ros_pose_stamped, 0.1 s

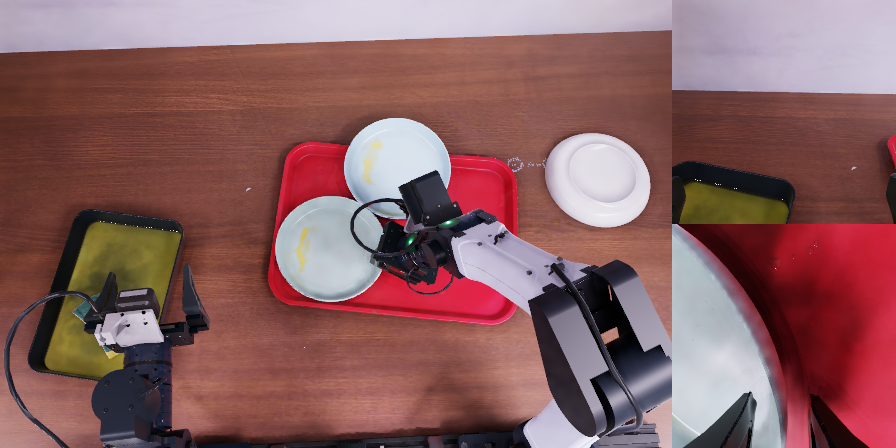R 304 -59 25, 14 44 -89, -30 -84 -46, 24. L 244 268 182, 99 8 -7, 8 -100 -1, 96. Camera 29 28 902, 37 -1 -93, -4 -100 0
right_pose: {position: {x: 0.3043, y: -0.0586, z: 0.0248}, orientation: {x: -0.959, y: 0.162, z: -0.032, w: 0.232}}
right_gripper: {position: 0.0240}
left_pose: {position: {x: 0.2445, y: 0.2680, z: 0.1815}, orientation: {x: -0.732, y: -0.026, z: -0.680, w: 0.032}}
left_gripper: {position: 0.0956}

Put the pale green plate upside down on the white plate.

right_pose: {position: {x: 0.3048, y: -0.0589, z: 0.0246}, orientation: {x: -0.959, y: 0.162, z: -0.034, w: 0.230}}
right_gripper: {position: 0.0197}
left_pose: {position: {x: 0.2445, y: 0.2680, z: 0.1816}, orientation: {x: -0.732, y: -0.026, z: -0.680, w: 0.032}}
